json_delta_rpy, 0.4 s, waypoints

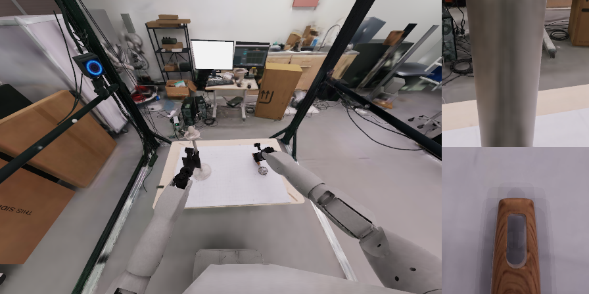R 737 -224 21, 45 13 -88, 27 -96 0, 22. L 626 202 235, 97 -18 -18, -18 -98 0, 18. Base. Camera 161 57 826, 65 0 -76, 0 -100 0

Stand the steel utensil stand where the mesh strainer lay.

{"right": {"position": {"x": 0.5, "y": 3.7, "z": -1.2}, "rotation": {"roll": 0.3, "pitch": 0.1, "yaw": 0.3}, "grip": 0.00}, "left": {"position": {"x": 0.0, "y": -0.1, "z": 0.0}, "grip": 0.00}}
